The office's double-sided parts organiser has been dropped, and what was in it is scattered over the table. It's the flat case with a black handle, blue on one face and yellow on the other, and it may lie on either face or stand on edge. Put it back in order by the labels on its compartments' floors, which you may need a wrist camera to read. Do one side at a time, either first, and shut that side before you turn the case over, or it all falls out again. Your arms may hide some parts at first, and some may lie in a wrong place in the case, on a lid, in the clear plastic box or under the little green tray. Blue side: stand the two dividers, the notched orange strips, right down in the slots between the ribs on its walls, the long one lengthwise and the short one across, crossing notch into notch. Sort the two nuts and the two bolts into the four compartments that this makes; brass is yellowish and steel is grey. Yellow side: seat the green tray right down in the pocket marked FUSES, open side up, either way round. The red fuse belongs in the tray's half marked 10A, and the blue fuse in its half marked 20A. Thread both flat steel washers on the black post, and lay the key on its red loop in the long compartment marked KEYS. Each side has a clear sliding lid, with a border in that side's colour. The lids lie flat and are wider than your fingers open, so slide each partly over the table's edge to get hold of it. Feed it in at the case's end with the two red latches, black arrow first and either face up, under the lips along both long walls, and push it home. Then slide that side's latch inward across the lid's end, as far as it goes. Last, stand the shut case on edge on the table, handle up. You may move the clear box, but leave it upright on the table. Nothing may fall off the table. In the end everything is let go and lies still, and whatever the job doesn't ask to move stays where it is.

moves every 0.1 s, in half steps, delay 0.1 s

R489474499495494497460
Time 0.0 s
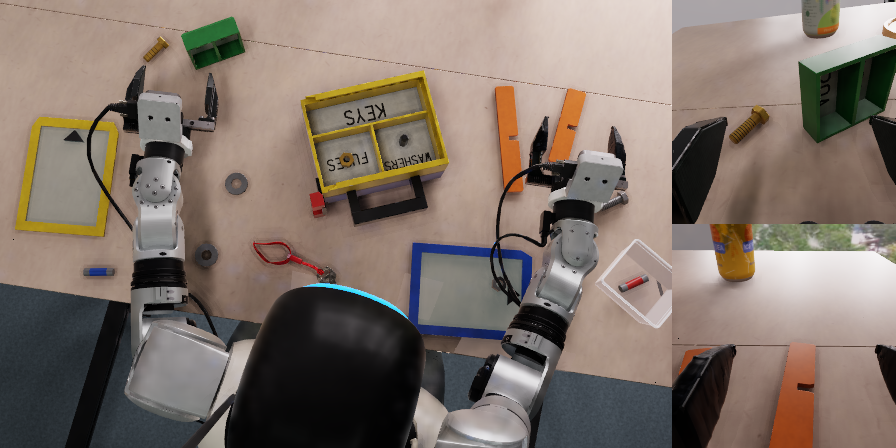C579 R579721319517510598599499483082e550706235 L448722338506515599599511492082e450710249

R479450498489488493460
R460448498482476489460
R448462499476470484478
R439480498472466483491
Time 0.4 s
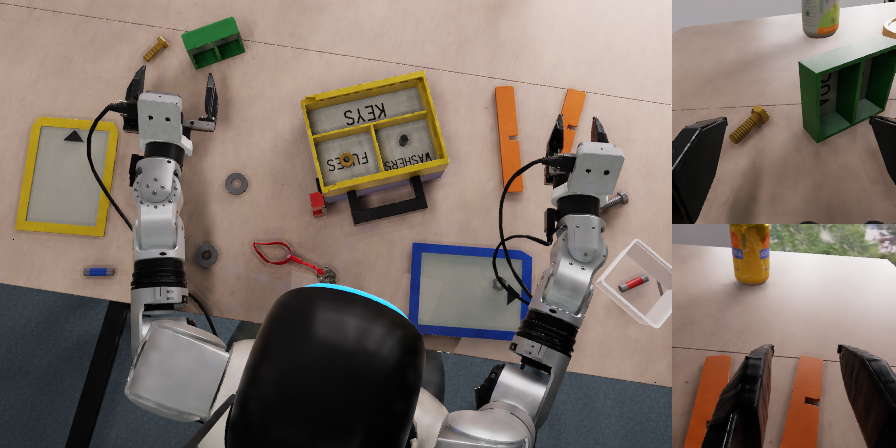C579 R575714319509516598599493492034e552705233 L448722338506515599599511492082e450710249

R436488496472466483500
R436490494472466483500
R436486496471466481500
R438488494471466481500
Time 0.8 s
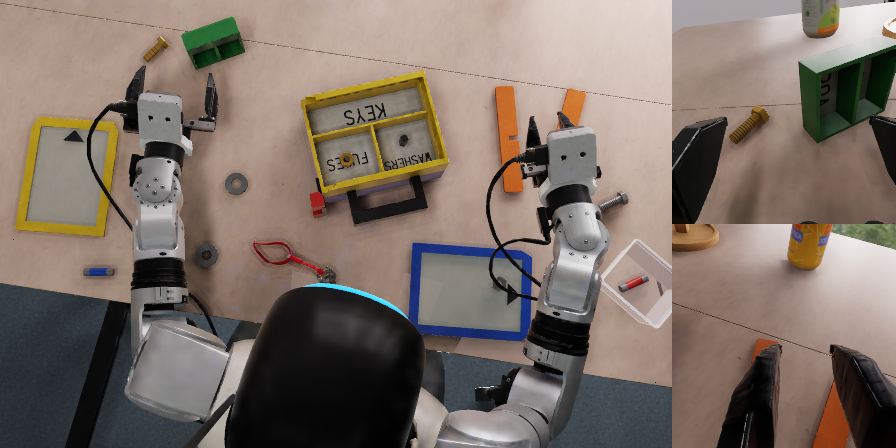C579 R564711318490532594597484516029e557702233 L448722338506515599599511492082e450710249

R438490494469468482500
R434494491469468482500
R433496491469470482500
R432500489469470482500
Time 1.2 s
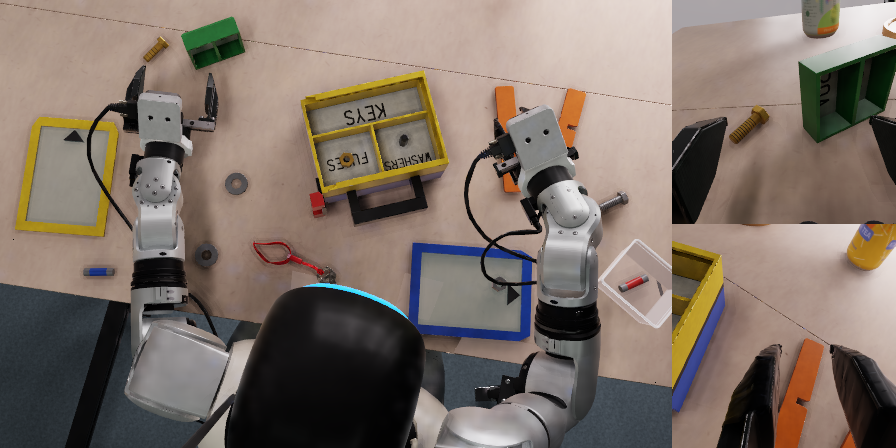C579 R552709317475549584589478539029e561697238 L448722338506515599599511492082e450710249

R432500489469470482500
R434502489468470483500
R434502489468470483500
R437504486467472481500
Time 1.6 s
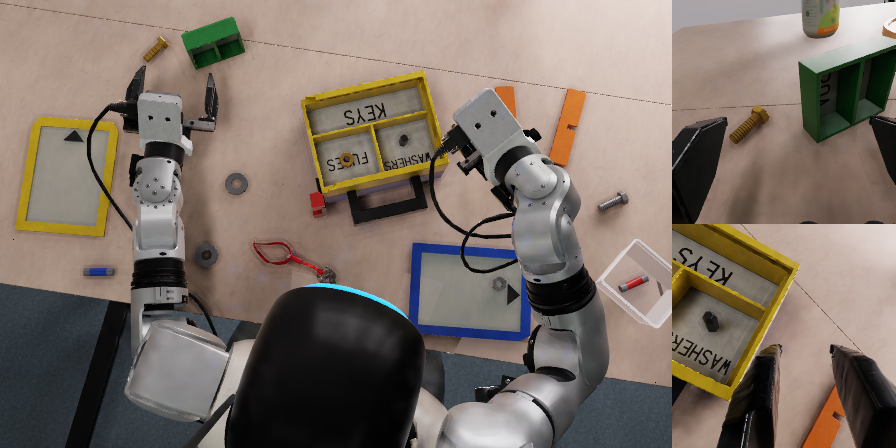C579 R538708316465565568576477561029e562690247 L448722338506515599599511492082e450710249

R438508483467474481500
R436508482467474481500
R437508484468474483500
R438508483467474481500
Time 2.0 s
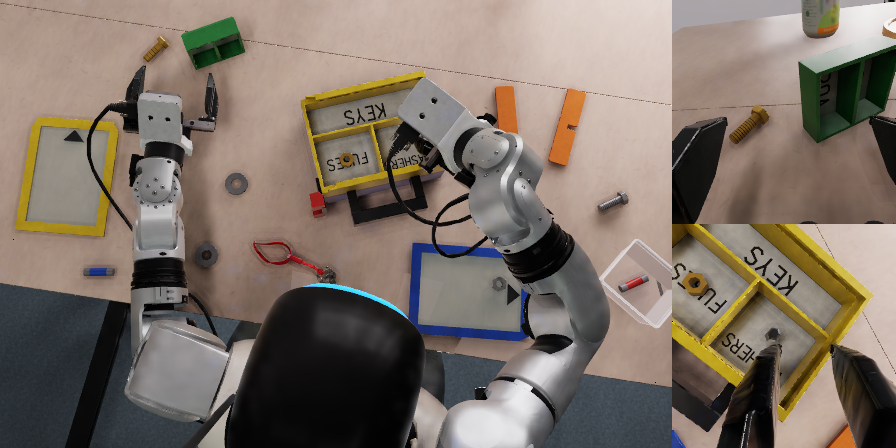C579 R525708313463580547559481578029e559681257 L448722338506515599599511492082e450710249

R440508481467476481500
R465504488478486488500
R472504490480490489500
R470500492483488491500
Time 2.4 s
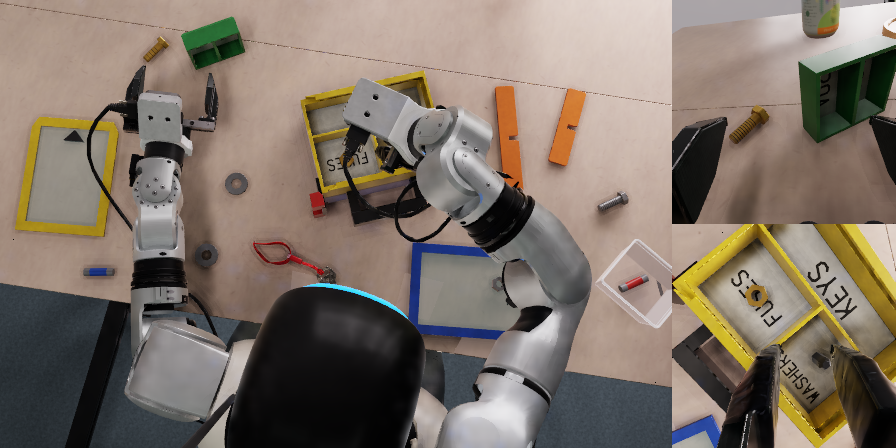C579 R516709310466590527544490589029e552674264 L448722338506515599599511492082e450710249

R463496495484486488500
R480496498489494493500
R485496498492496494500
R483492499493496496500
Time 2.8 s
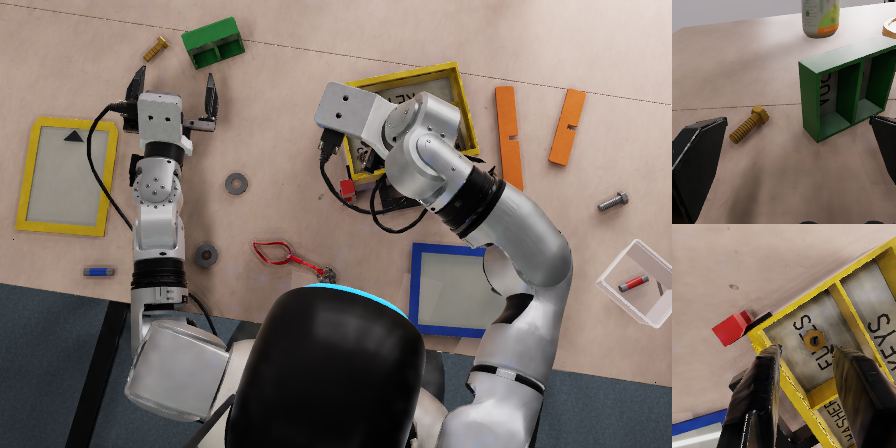C579 R510710308471594516536495593029e546670268 L448722338506515599599511492082e450710249

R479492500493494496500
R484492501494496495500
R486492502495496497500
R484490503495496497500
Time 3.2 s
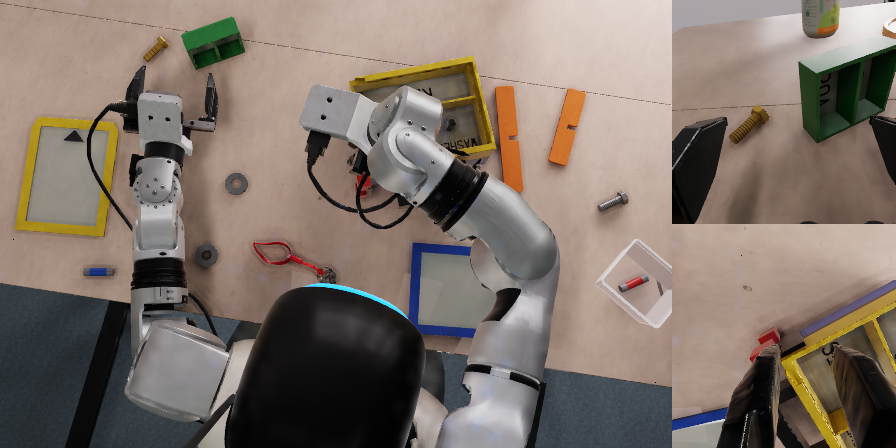C579 R507711306474596510531499595029e542668269 L448722338506515599599511492082e450710249

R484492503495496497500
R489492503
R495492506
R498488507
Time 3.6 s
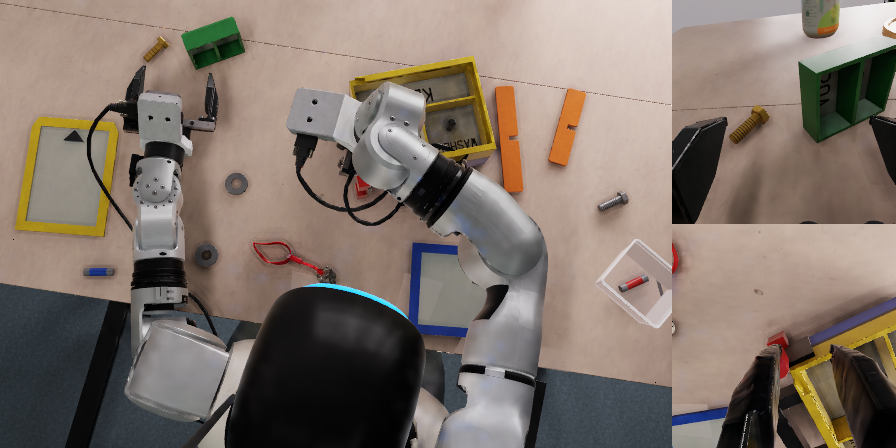C579 R505711305476597506527501596029e539667270 L448722338506515599599511492082e450710249

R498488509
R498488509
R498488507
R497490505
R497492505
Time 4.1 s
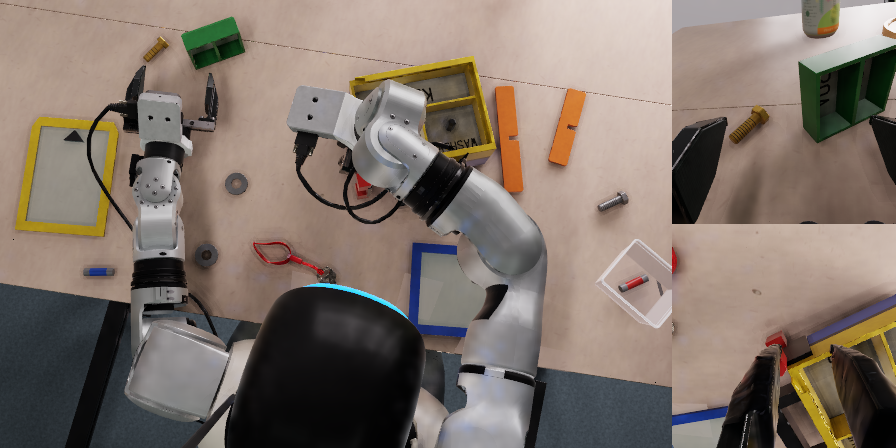C579 R505710306476597506528501596029e539666270 L448722338506515599599511492082e450710249

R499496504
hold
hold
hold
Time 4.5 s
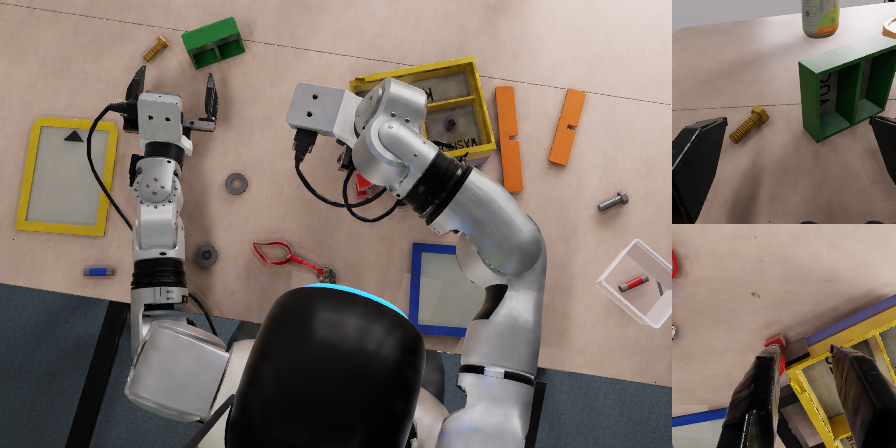C579 R504710306475597507529501596029e539666270 L448722338506515599599511492082e450710249

hold
R519500509500492500500
R541500517500486500500
R555502523499484498500
R551504522499484498500
R543504518501486498500
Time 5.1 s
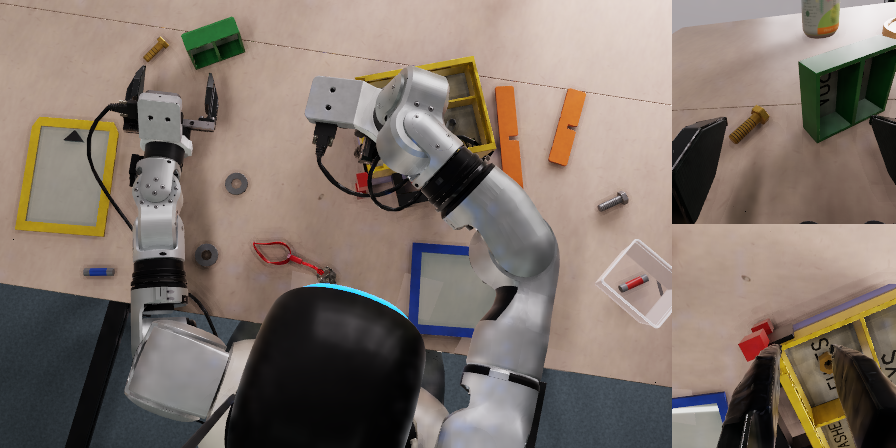C579 R510709309473596504522502598029e542665269 L448722338506515599599511492082e450710249

R529502512501492498500
R526504509501494496500
R525506507
R526504509501494496500e504486499
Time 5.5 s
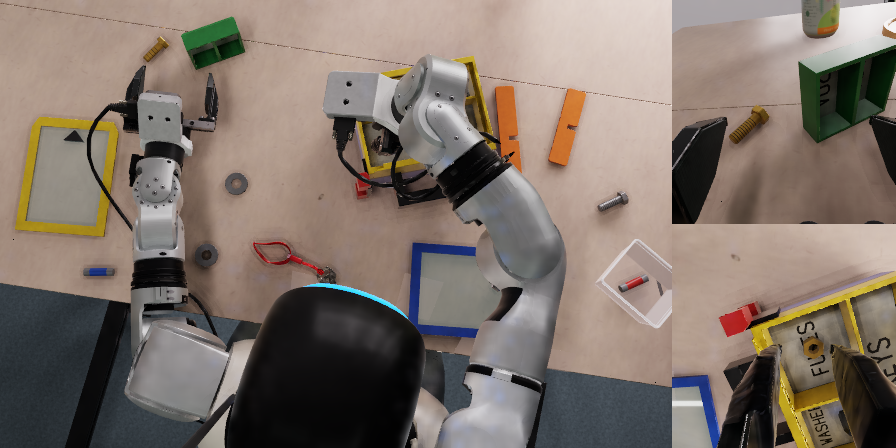C579 R514709311473596503516502599029e543665269 L448722338506515599599511492082e450710249

R526502509e504484499
R523504506498496501500
R521506506498496501500
R519502507
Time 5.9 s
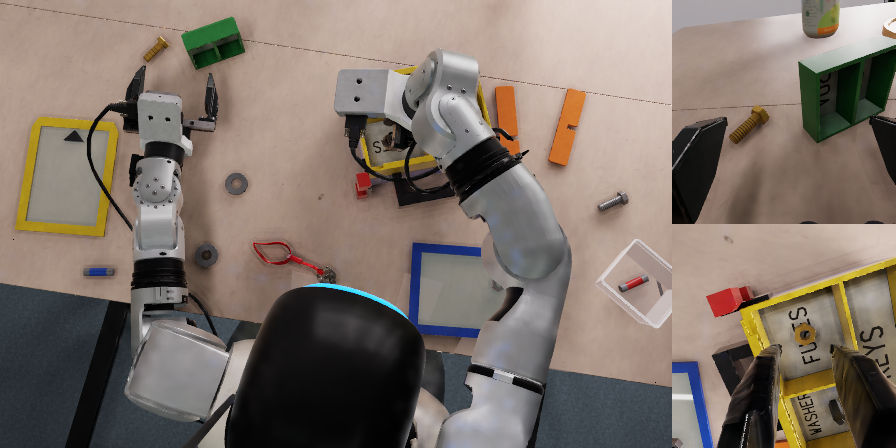C579 R517709312474596502512501599029e543663269 L448722338506515599599511492082e450710249

R516502504
R509502502
R508504500
R506504500
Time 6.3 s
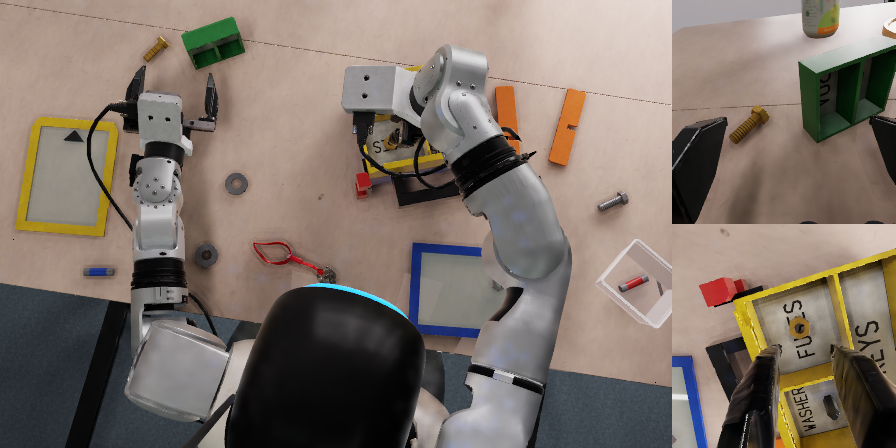C579 R519709313473596502511501599029e543663269 L448722338506515599599511492082e450710249

R506502498
R506504500
R504502501
R504502501
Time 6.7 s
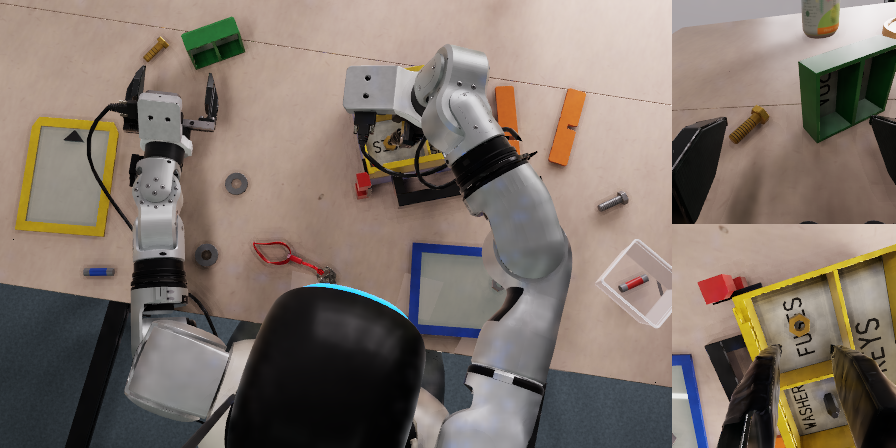C579 R519710313474596502512501599029e544663269 L448722338506515599599511492082e450710249

hold
hold
hold
R498520501
R498538499500498500500
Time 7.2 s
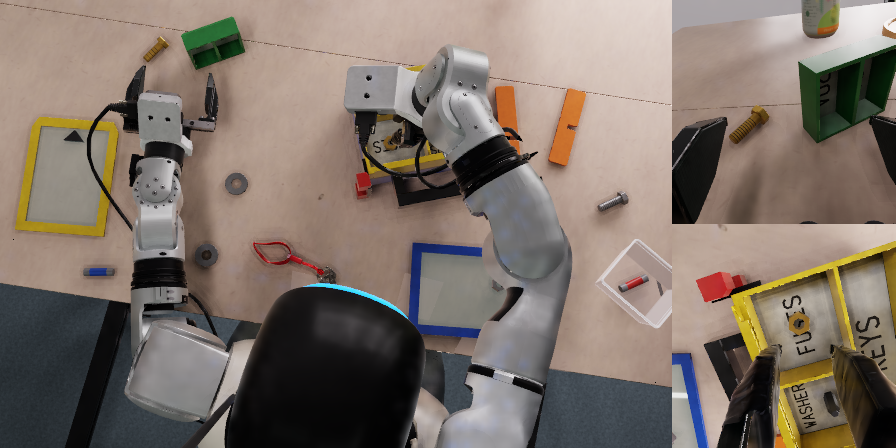C579 R519710313474597502512501599029e543663269 L448722338506515599599511492082e450710249

R498536499
R498534501
R498532501
R498534501
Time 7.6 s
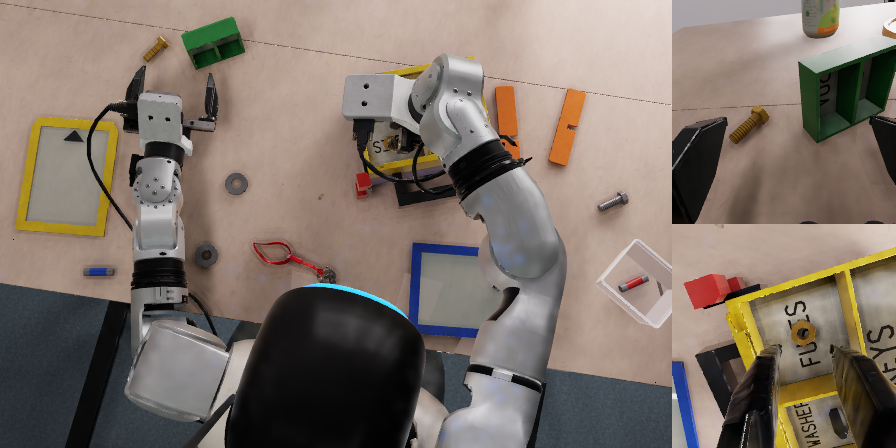C579 R519716313473596501511502599029e543666269 L448722338506515599599511492082e450710249

R498524501
R498520501
R500520500
R498522501
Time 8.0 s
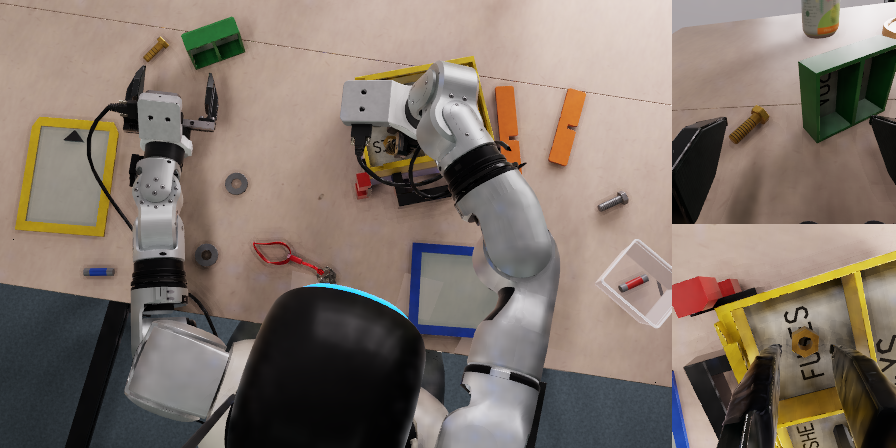C579 R518720313473596501511502599029e542669269 L448722338506515599599511492082e450710249

R498520499
R498520499
R500516500
R500510500
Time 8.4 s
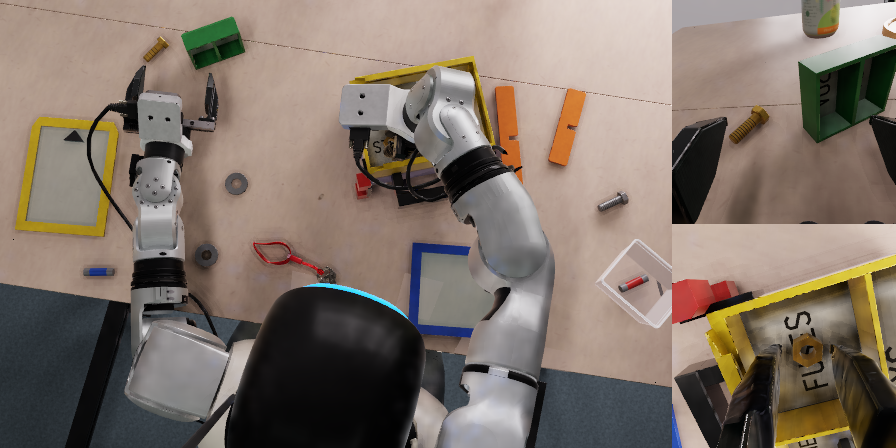C579 R518722313473596501511502599029e541670269 L448722338506515599599511492082e450710249

R502506499
R501506498
R501506498
R501504498
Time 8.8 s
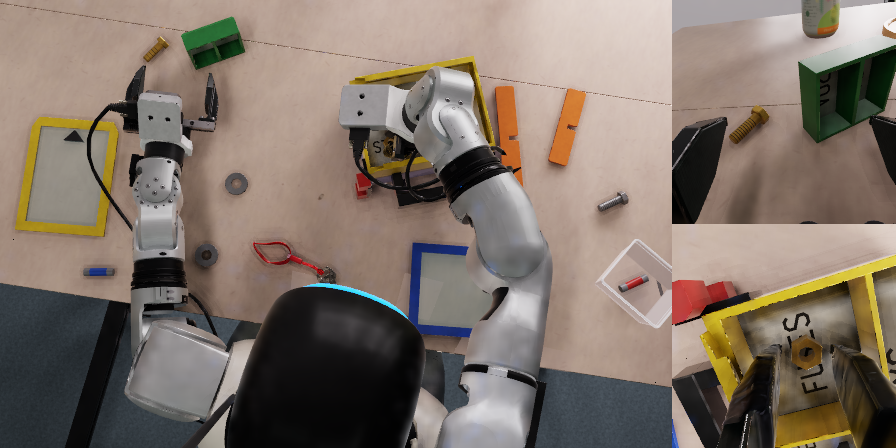C579 R518723313473596502511501599029e541670269 L448722338506515599599511492082e450710249

hold
hold
R502502499500500500472
R502502499500500500472
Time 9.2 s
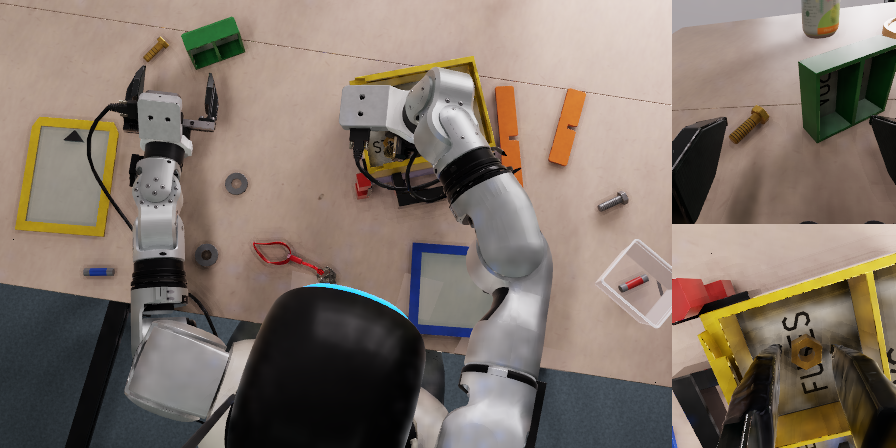C579 R518723313474596502511501599023e541671269 L448722338506515599599511492082e450710249

R500500500500500500484
R498500501500500500485
R498500501500500500485
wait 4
Le473490500
Le446476502
Le429462507
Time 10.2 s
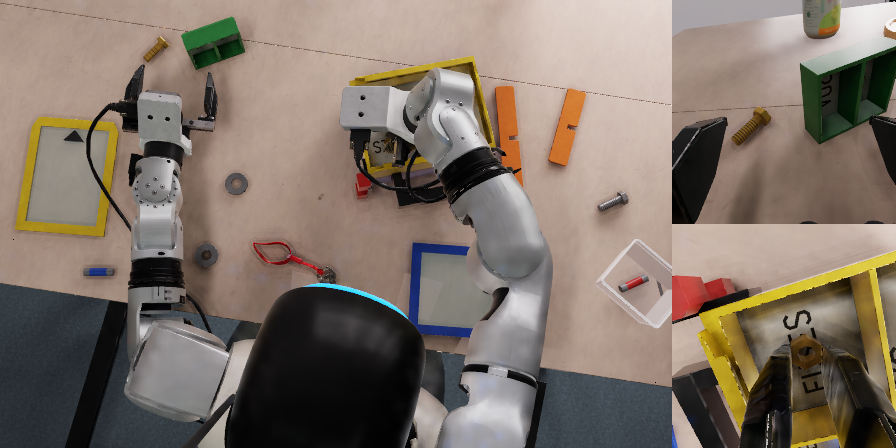C579 R518723313474597502511501599017e541671269 L448721338506515599599513492082e447708249

L506506498e433456514
L501508498e435448522
L494510495e443448526
L488514493496494499500
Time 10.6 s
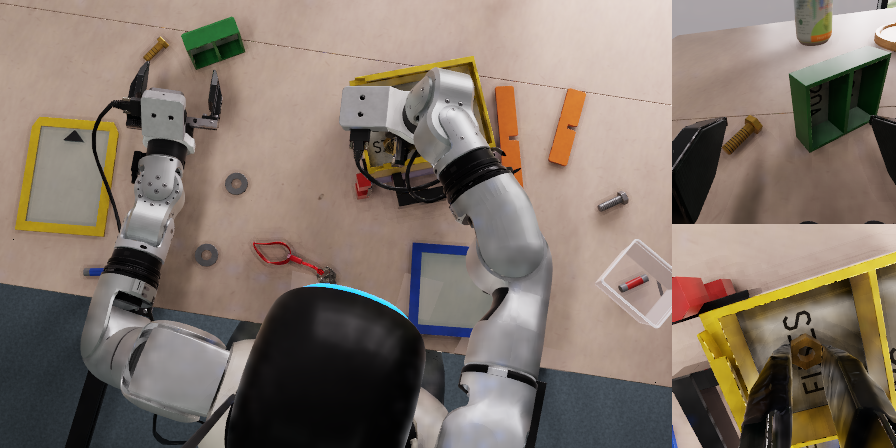C579 R518723313474597502511501599017e541671269 L450721339509513599599512490082e438703251

L482510495496494501500
L480504498497494503500
L483502499497496505500
L487500500
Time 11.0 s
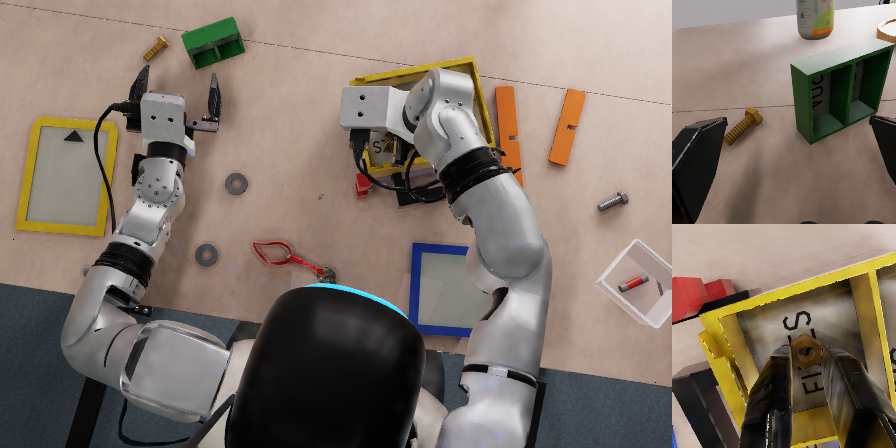C579 R518723313474597502511501599017e541671269 L449722338507515599599511491082e434699253

L494500500
hold
hold
hold
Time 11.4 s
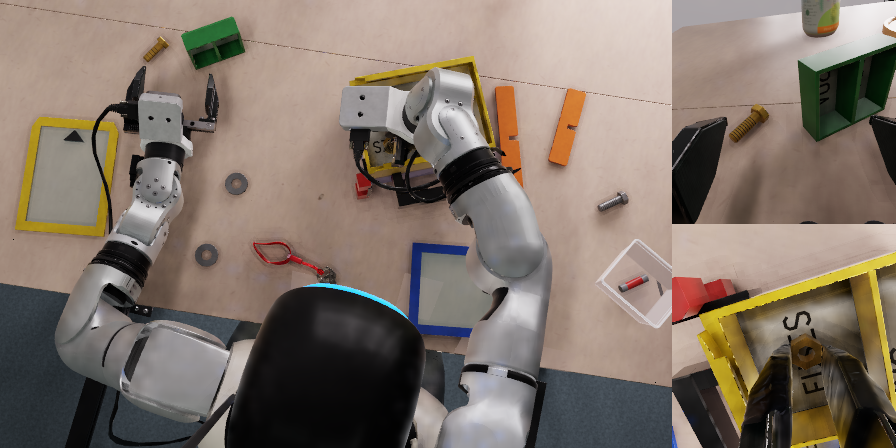C579 R518723313474597502511501599017e541671269 L448722338506516599599512492082e433699253

hold
R500472500 L515500500501488498460
R502444499 L532502501502476493460
R517428493499508502490 L549504502502468491460
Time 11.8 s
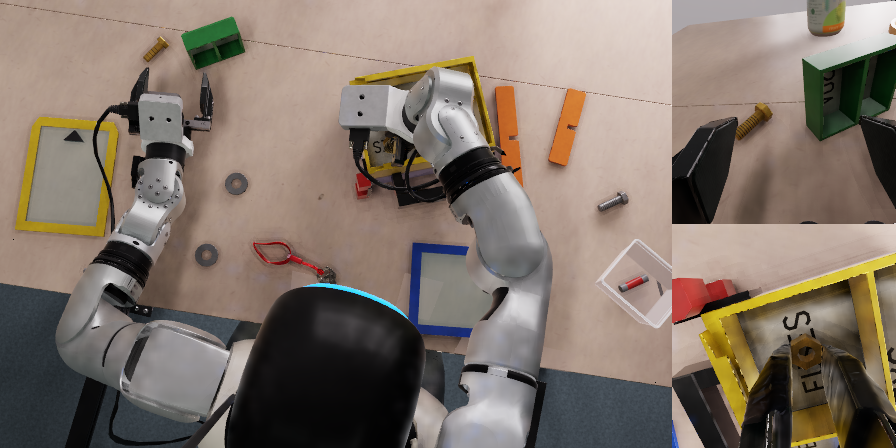C579 R518722313475597502511501599017e542670269 L449722338501515599599510497060e435699253

R530430489500518506490 L552506501502468493474
R547450477498528509490 L550506499500468494486
R554468471498534513490 L549506498500468494500
R562482469498536513490 L550506499501468496500
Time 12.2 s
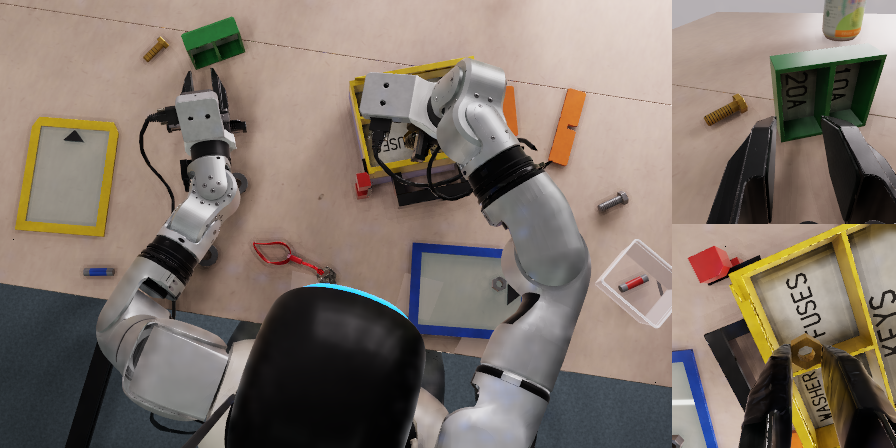C579 R525712310473596504522502598017e550665266 L457723339482515597598503518025e444705256

R564490468499538511490 L549506498501468496500
R564494470502538508490 L535504498502480499500
R564498470504536505490 L520500498501492502500
R567502471505536503490 L511496501
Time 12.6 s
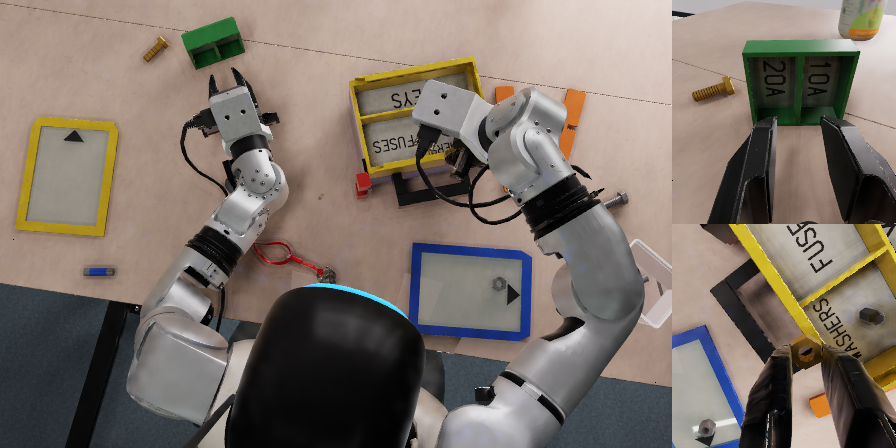C579 R537712304470595509543505590017e561665259 L462725338465516592594500535025e453708259

R567502473506534500490 L515494502
R568506475506534498490 L517494501
R568506475506534498490 L517494501
R570508475503536497490 L513494502
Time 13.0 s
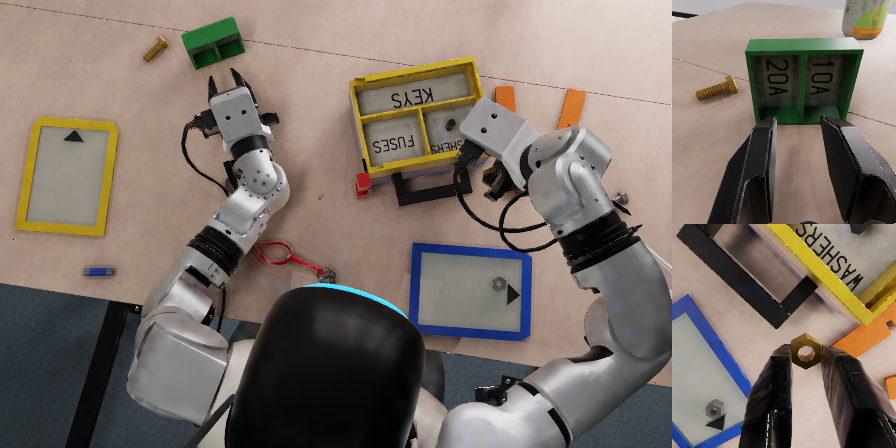C579 R549714299474595516561503580017e569666251 L463725338465516592593501536025e454708260

R570510475503536497490 L509496502
R570514477501536498490 L504496501
R572516476501538498490
R572518476501538498490
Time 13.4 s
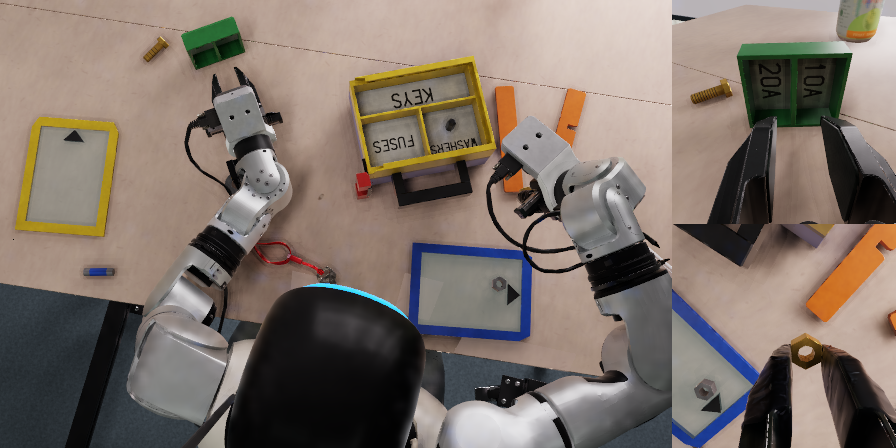C579 R561718294480596520575502566017e573668244 L464724338466515593594501535025e454708260

R574520475499540496490
R573520478499538496490
R567518480497536497490
R556514483499528498490
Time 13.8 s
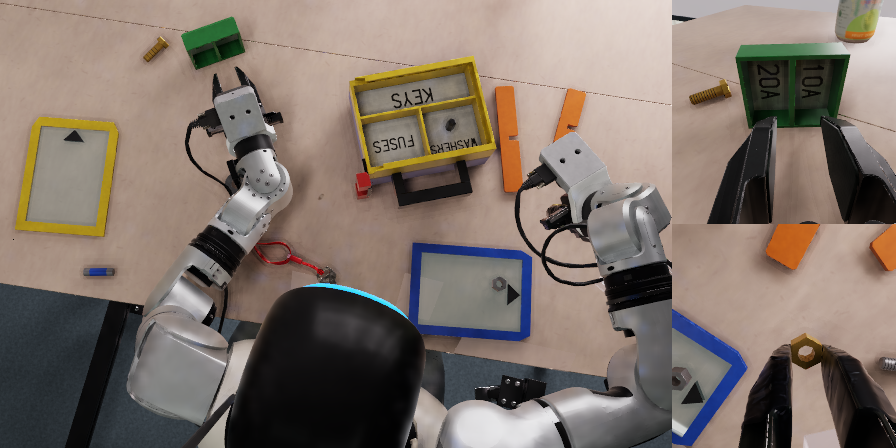C579 R571723289486597522587502549017e574670240 L464724338466515593594501534025e454708260

R535504491499518498490
R520496496502510499490
R512508498
R508518500
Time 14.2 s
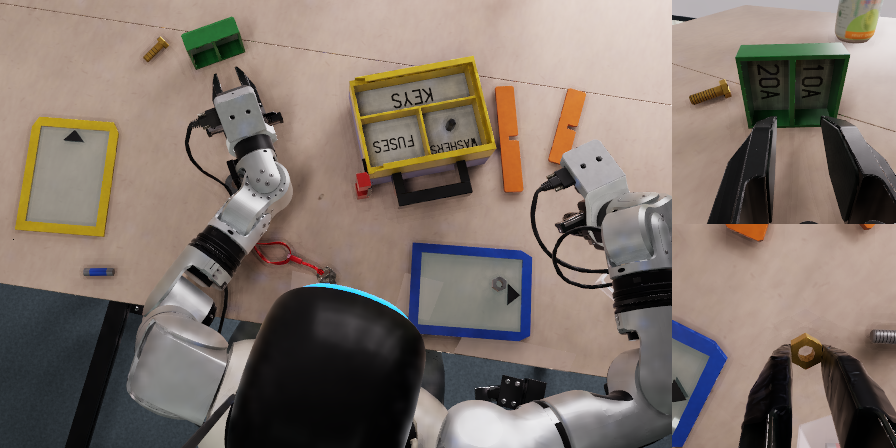C579 R576725288488597521591502541017e574671239 L464724338466515593594501534025e454708260

R508522500
R509512502
R509510502
R508510500
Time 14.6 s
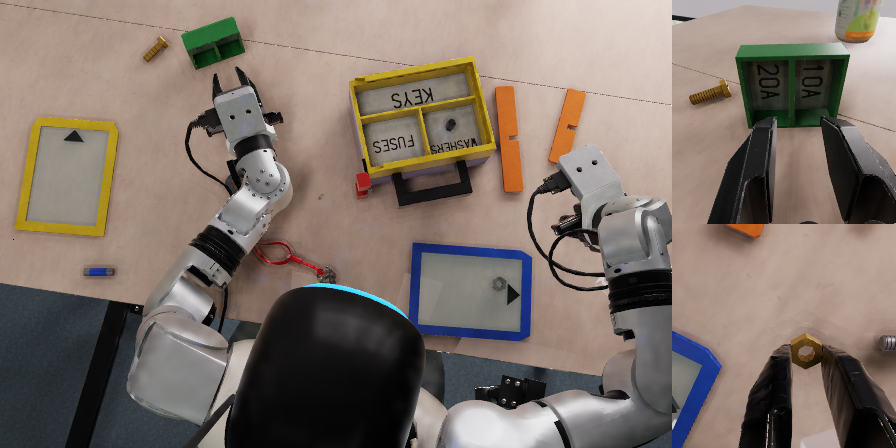C579 R576729288488597522591502541017e574673239 L464724338466515593594501534025e454708260

R508514498
R510512499
R508512500
R510510499
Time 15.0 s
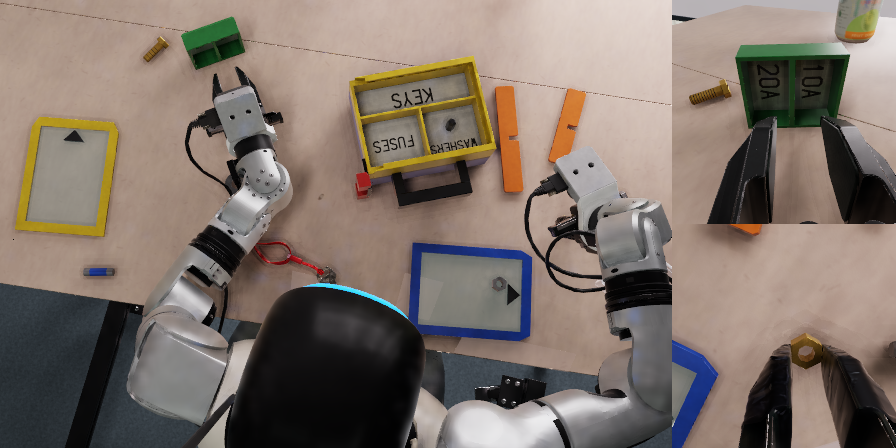C579 R575731288488597522591503541017e574674239 L464724338466515593594501534025e454708260

R510506497
R510500499
R512498498
R510496499
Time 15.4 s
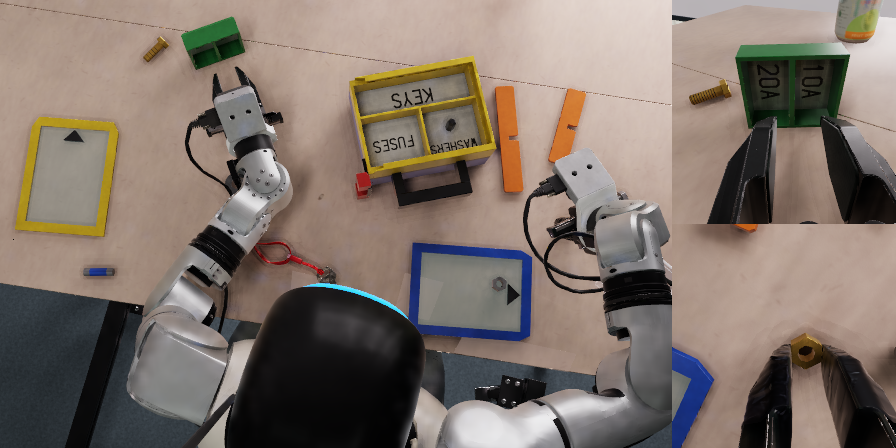C579 R576733288488597522591502541017e573675239 L464724338466515593594501534025e454708260

R510496499
R510496497
R510498497
R508498498
